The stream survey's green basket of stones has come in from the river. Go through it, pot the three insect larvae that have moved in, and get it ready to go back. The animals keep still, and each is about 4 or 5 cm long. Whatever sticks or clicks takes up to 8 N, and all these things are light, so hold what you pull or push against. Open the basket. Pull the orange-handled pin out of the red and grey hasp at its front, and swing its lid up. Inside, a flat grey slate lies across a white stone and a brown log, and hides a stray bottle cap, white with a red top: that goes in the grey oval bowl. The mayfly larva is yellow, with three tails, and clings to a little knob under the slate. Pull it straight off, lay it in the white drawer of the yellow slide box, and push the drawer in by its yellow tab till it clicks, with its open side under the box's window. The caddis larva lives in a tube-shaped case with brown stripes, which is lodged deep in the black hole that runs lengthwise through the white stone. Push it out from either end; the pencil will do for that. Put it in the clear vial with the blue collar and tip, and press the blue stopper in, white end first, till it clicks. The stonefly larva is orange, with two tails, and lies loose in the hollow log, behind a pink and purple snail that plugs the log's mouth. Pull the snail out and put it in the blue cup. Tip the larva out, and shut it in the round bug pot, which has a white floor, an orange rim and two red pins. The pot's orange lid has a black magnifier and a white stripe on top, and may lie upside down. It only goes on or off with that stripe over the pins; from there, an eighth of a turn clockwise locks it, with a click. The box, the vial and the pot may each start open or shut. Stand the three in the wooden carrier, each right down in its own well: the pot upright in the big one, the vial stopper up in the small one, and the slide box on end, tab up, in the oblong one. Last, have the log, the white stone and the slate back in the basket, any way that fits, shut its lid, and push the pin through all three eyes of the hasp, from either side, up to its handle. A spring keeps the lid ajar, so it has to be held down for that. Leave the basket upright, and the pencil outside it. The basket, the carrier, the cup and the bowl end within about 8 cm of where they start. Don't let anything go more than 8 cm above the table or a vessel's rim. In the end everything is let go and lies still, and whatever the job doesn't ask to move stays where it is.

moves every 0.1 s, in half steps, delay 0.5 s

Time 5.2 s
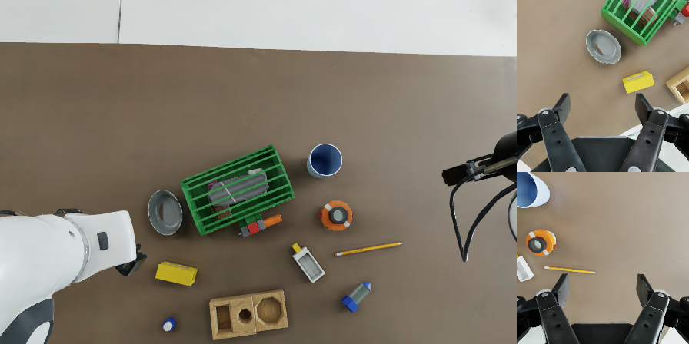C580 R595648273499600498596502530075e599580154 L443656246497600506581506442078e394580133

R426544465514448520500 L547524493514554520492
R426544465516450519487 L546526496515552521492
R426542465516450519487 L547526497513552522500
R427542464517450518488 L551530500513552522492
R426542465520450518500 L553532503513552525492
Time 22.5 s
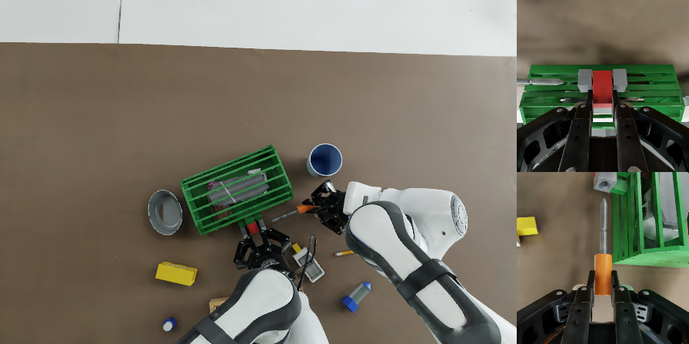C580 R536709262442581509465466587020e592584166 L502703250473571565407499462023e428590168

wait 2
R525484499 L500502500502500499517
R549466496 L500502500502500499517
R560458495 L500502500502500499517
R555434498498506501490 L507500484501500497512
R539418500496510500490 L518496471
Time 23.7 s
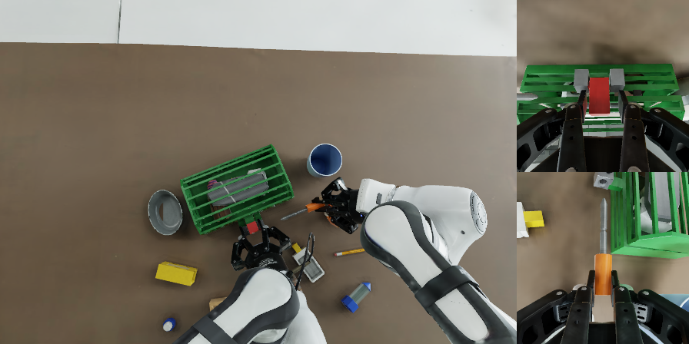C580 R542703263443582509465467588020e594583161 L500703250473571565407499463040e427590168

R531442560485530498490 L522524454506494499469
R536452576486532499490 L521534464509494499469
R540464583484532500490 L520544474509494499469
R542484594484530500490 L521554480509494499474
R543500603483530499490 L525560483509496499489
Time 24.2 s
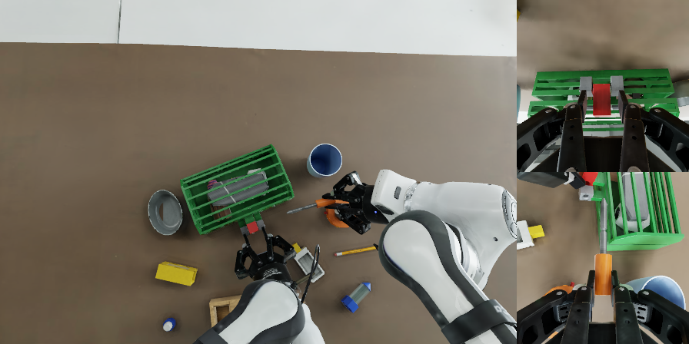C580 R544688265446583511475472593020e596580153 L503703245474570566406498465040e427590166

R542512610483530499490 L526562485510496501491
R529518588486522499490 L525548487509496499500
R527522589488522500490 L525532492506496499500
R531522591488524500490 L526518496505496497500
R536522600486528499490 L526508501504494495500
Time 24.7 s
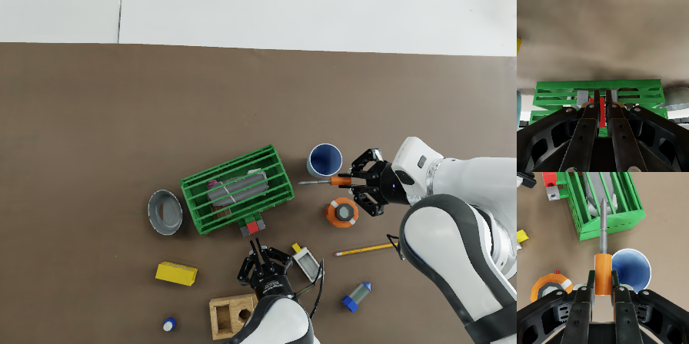C580 R551678276450585515495480598020e597581155 L503707240473567569407498464004e430591166

R540534602486532499490 L526506501504494495500
R538550603486534499490 L526508501504494495500
R534560596486532499490 L525508499502496496500
R529578583486532499490 L524510497502496496500
R524592574488532500490 L524510497502496496500
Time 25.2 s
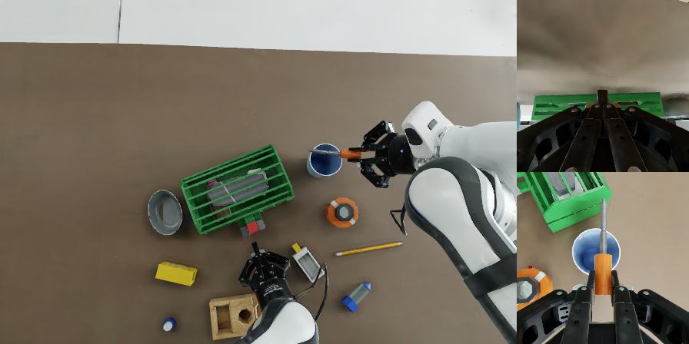C580 R557679290454587517513488598020e596584165 L503713238472565570406498465000e433593168

R516578558493524500490 L524510497502496496500
R512586547496518498490 L524510497502496496500
R509590539497512499490 L524510497502496496500
R507594535499512498490 L524510497
R502582531500508500490 L518510499
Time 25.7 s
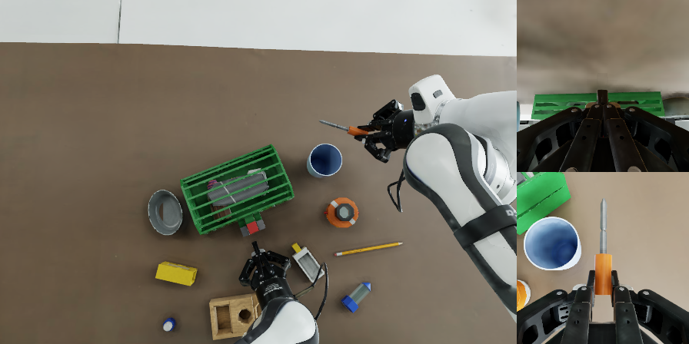C580 R564686303458589518534497594020e596589177 L503713239472565570407498464000e433593168

R499576529501506502490 L512508500
R493566527 L504506502
R492560526
R491554524503502505490
R491548524503500505490
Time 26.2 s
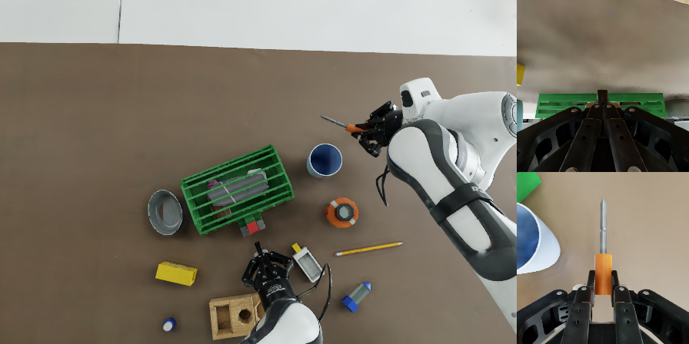C580 R567700307462591518543500590020e595595185 L505713238472565571407500464000e434594168

R493540523505500504490
R493536523506500506490
R494534522506500506490
R493536520506498506490
R495536519506498506490
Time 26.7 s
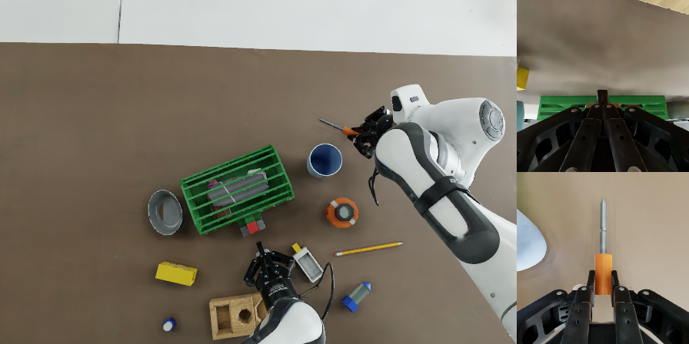C580 R567710308464591518545501589019e594598190 L506714238472565571407500463000e435595169

R495534519506496506490
R497528518506496506490
R497522518506496506490
R497518518506496506490
R497516518506496506490
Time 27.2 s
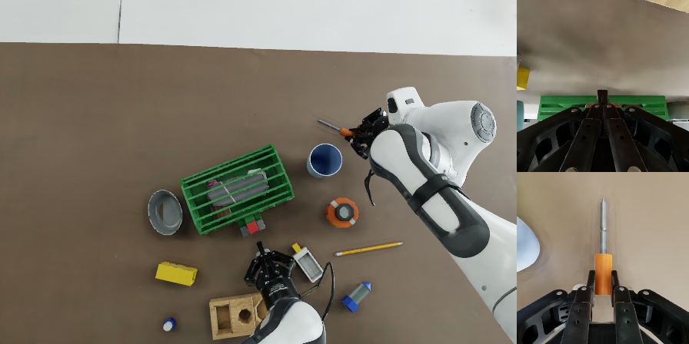C580 R567714309464592518547501588019e594600191 L506714239472565571407500463000e436595169

R497516518506496506490
R497516518506496506490
R495516519506496506490
R495516519506496506490
R499516517505496504490
R498514515504496502490
R497512514505496501490
R497510514505496501490
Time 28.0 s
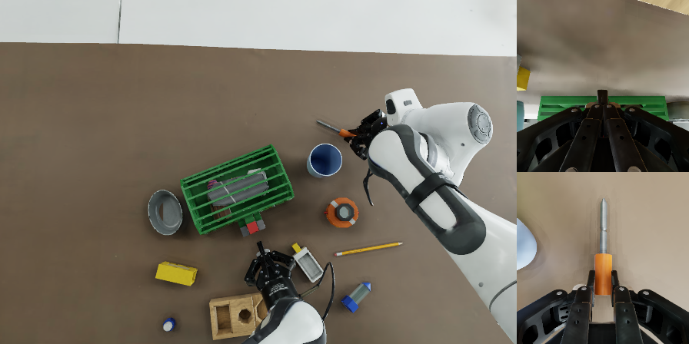C580 R567716309463591518547501588019e594601192 L506714239472565571407500463000e436595169

R497510511504496502490
R497512511
R497512511
R497512511
R497512511
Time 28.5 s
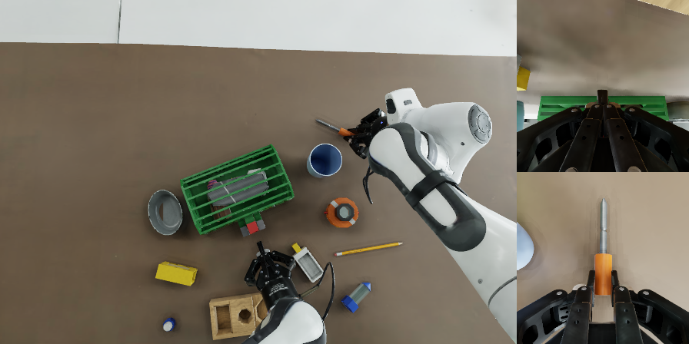C580 R567716310463591518547501588019e594601193 L506714239472565571407500463000e436595169

R497512511
R499510510
R500508507
R500504504
hold
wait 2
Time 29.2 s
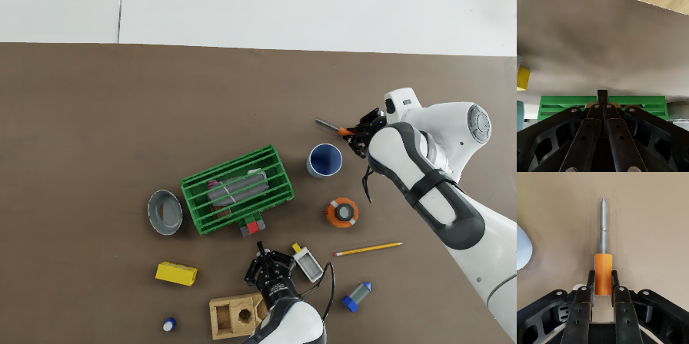C580 R566717310462591518546501589019e594602193 L506714239472565571407500463000e436595169

hold
hold
hold
hold
R500500500500500500517 L494498510
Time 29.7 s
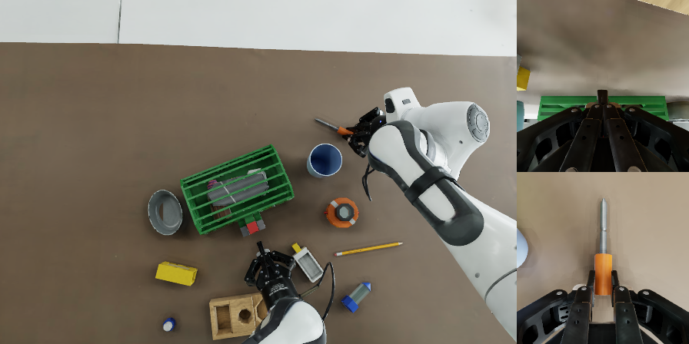C580 R566718311461590519545501589019e594603194 L506714239472565571407500463000e436595169

R500500500500500500517 L490498522
R507484496500500500517 L486498532
R514468492500500500509 L488498538
R521452488 L490498541
R524440481 L491498543
R517452478 L497500534497508499500
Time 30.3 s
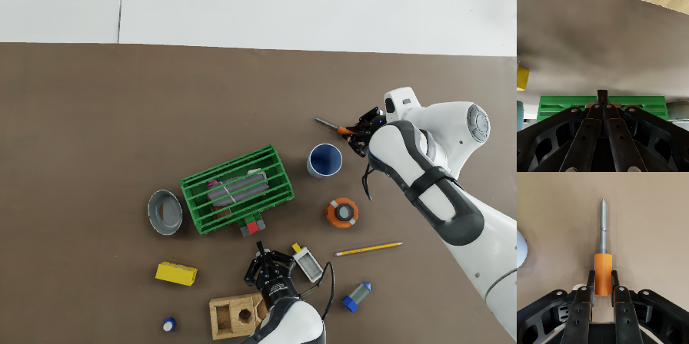C580 R566718311461590519545500589024e594603194 L506714239471565571407500462000e436595169

R512468474 L501500525497508499500
R509486472 L505484516500510500500
R506496471495498496500 L507466512500510500500
R506500471495498496500 L507444512499510498500
R506496475 L504426514497508499500
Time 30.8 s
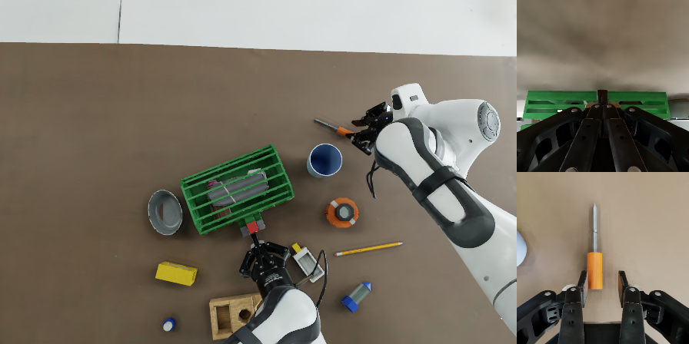C580 R568713313461590521546499589036e595601193 L502714244469564570409500459000e435595170

R506494478 L497410518495508499500
R505494481 L490402522492506498500
R506494483 L484398533491506496500
R506494483 L481398542490506494500
R504496484 L482424536492506495500
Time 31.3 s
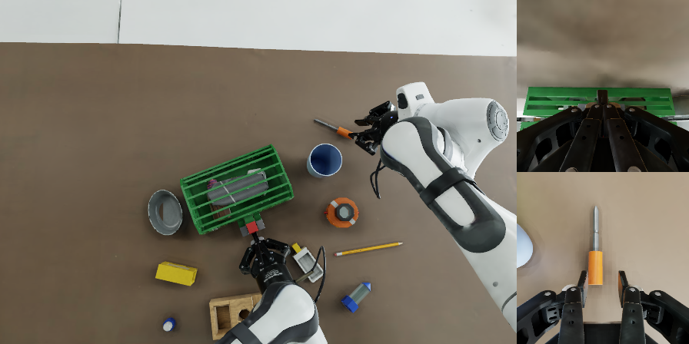C580 R569711312460589521546499589036e596600192 L503711246470564570408500460000e434594170

R504496484 L481428542491506496500
R504496484 L480432545491506496500
R504494484 L485446537492506498500
R504494484 L481440546492506495500
R505494485 L478436553491508496500
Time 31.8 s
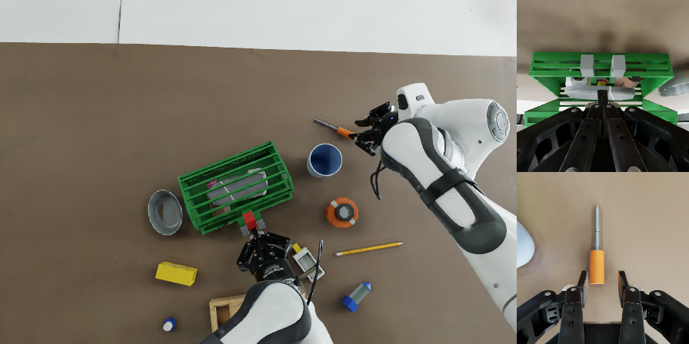C580 R569710311460589521546500589036e596599191 L502695250471568568408500460000e427589165

R505496485 L481446546492508495500
R504498488 L478444557492508495500
R504498488 L474444562492506495500
R504498488 L478456553493506497500
R504498488 L475456564493506497500
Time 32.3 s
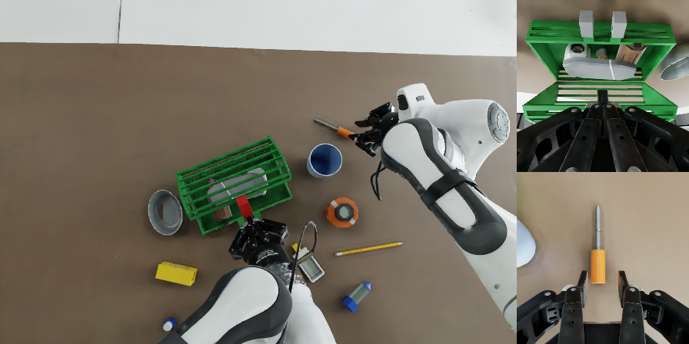C580 R569710311460589521546500589036e596599191 L499684257472571564408500460000e422586163

R504498488 L474458569491506496500
R504498488 L478466560493506497500
R504498488 L477470567493506497500
R504496491 L479478566493506497500
R503496493 L481484565492508495500
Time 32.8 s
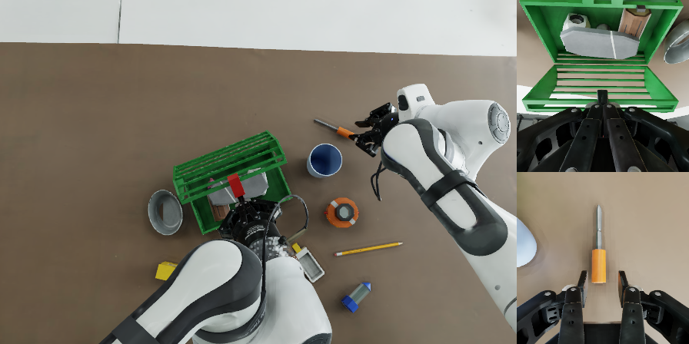C580 R569710311460589521546500589036e596599191 L495675266474575561408500460000e419585162

R502498496 L490494553493508497500
L493500551495506496500
L497504546496506498500
L499506545496506498500
L500506542496506498500
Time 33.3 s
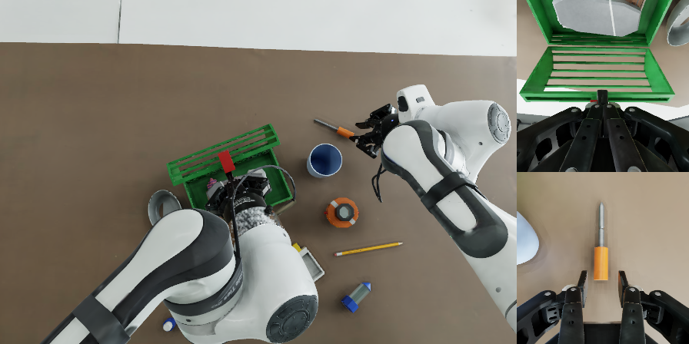C580 R569710310461590520545499589036e596599190 L490668276474577558408500460000e417585164

L499506540496506498500
L499504538496508498500
L498504536496508498500
L498504536496506498500
L498504532496506498500
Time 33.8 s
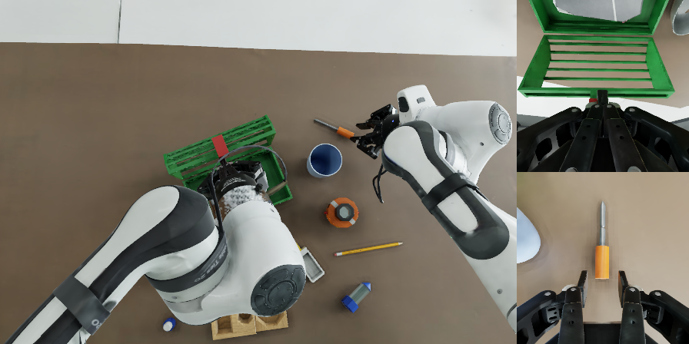C580 R570710309461590520544499590036e596598190 L487667282475579556408500460000e417586167

L502504527498506497500
L503506521499506498500
L504506519499506498500
L505506516499506498500
L505504516499506498500
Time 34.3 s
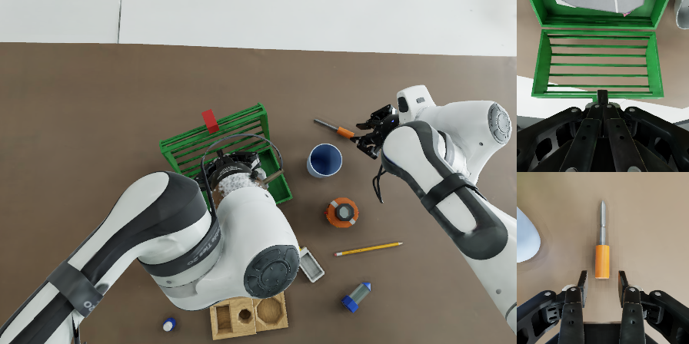C580 R570710309462590520545499590036e595598190 L485666286476580555408499460000e418587169

L505504516499506498500
L505504516499506498500
L503506517499506498500
L503506517499506498500
L502506515499506498500
L503504512
L503504510
L503502510
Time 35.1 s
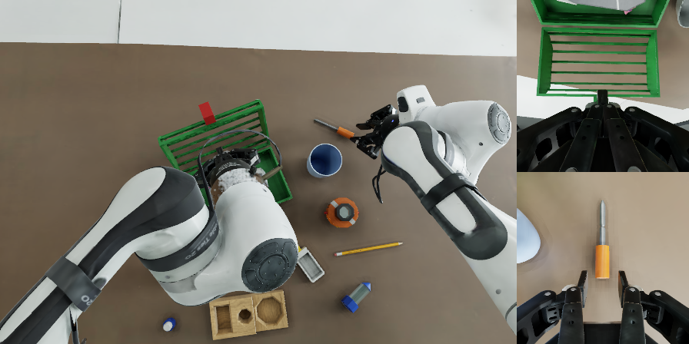C580 R570710309462590520545500589036e595598190 L485666287476580554408500460000e418587169

L503502510
L503504510
L503504510
L503504510
L503504510
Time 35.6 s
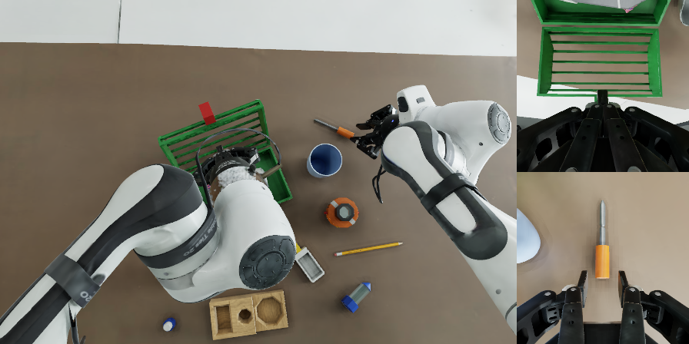C580 R570710309462590520545500589036e595598190 L485667288477581554408500461000e418587170

L503504510
L502504508
L503502505
hold
hold
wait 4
